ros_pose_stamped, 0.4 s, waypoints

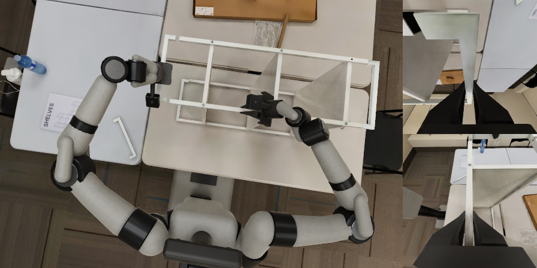R 398 -80 509, -2 74 -67, 100 2 0, 15. L 484 222 511, 34 0 -94, -2 100 0, 14. Camera 227 38 1309, 8 2 -100, 15 -99 0
right_pose: {position: {x: 0.3975, y: -0.0795, z: 0.5086}, orientation: {x: -0.639, y: -0.654, z: -0.283, w: 0.290}}
right_gripper: {position: 0.0147}
left_pose: {position: {x: 0.4841, y: 0.2220, z: 0.5112}, orientation: {x: -0.010, y: 0.985, z: -0.001, w: 0.172}}
left_gripper: {position: 0.0144}

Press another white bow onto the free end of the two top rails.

right_gripper: {position: 0.0000}
left_pose: {position: {x: 0.4849, y: 0.2074, z: 0.5112}, orientation: {x: -0.008, y: 0.985, z: -0.001, w: 0.172}}
left_gripper: {position: 0.0000}
